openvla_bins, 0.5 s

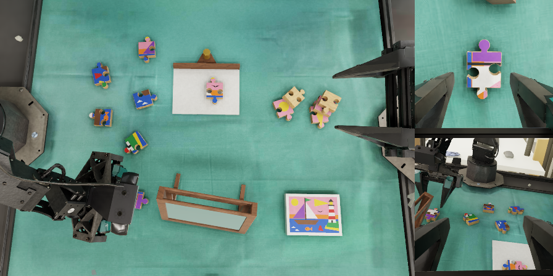R 188 -50 412, -100 2 5, -2 -100 3, 65. L -161 120 601, 39 24 89, -15 97 -19, 48. Camera 664, 0 -19 -98

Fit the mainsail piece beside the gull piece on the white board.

128 128 128 128 128 128 255 128 127 128 128 127 128 190
